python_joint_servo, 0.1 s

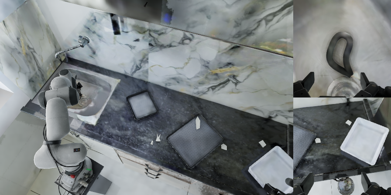R joints -2 -65 -9 -162 -6 127 -6, 348 -526 599, 50 -1 -87, -1 -100 1, 89. L joints 38 67 9 -79 -9 153 -17, 504 989 70, 5 13 -99, 91 -42 -1, 89. Camera 15 -30 1534, 44 24 -86, 48 -88 0
right.servo_j([-0.036, -1.135, -0.161, -2.834, -0.106, 2.218, -0.108])
right.gripper.move(0.089)
left.servo_j([0.665, 1.178, 0.148, -1.376, -0.157, 2.664, -0.292])
left.gripper.move(0.089)

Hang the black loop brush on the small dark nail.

left.servo_j([0.670, 1.188, 0.143, -1.360, -0.160, 2.658, -0.290])
